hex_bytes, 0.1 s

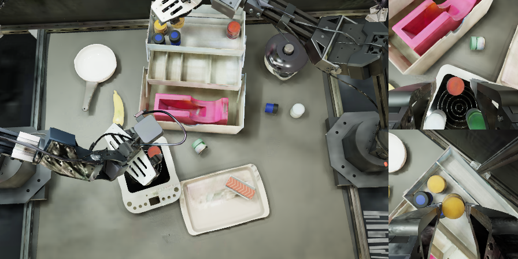R -42 732 496, -22 95 24, 76 1 65, 32. L -107 840 193, 42 83 36, 64 1 -77, 49. Camera 943, 0 96 27, 100 0 0

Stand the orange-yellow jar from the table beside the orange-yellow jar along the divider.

7FA8067F7800802812B158008008008008008003D9
